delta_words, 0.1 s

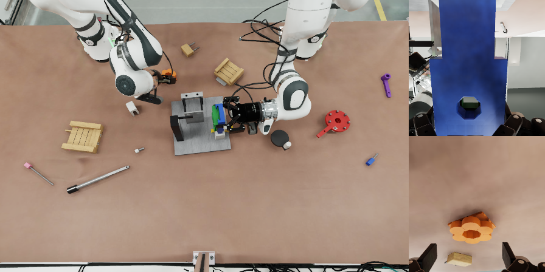R -211 872 626, 17 76 63, -96 0 27, 88. L 26 746 352, -99 -1 -11, 11 0 -99, 80. Camera 932, -2 94 34, 100 2 0

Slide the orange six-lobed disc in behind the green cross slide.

R right 1 down 4 away 3 open 1 L close 41
